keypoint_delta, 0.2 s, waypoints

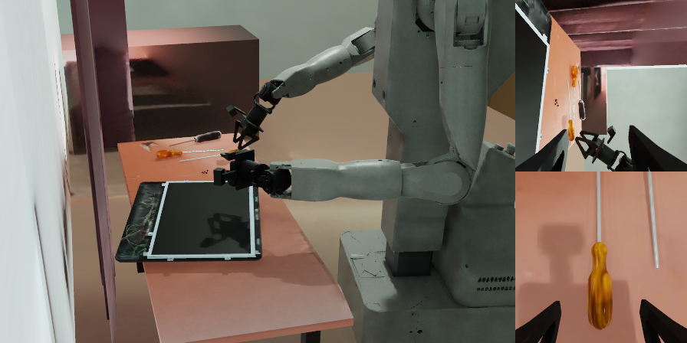R -67 828 2184, -55 82 -15, -27 -1 96, 63. L -92 711 1717, -66 8 75, -2 -100 9, 48. Base. Camera 877, 0 39 92, 100 0 0

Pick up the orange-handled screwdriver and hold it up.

R498508502500499496498499505 L500500500500496500500505499 B500500500
